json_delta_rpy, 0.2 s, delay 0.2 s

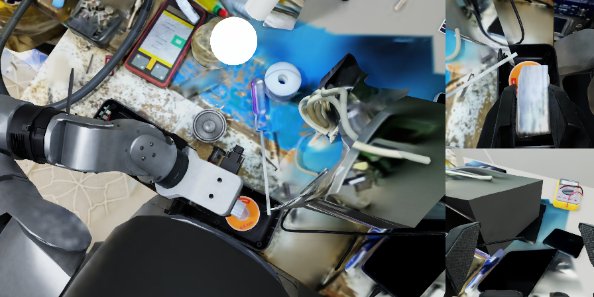R 170 -281 200, 90 35 -26, 37 -93 3, 82. L 135 15 91, 1 -70 -71, -100 -3 1, 22. Camera 102 9 734, 15 8 -99, 48 -88 0

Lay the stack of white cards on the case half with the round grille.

{"left": {"position": {"x": -0.5, "y": -7.3, "z": -1.7}, "grip": 0.14}}
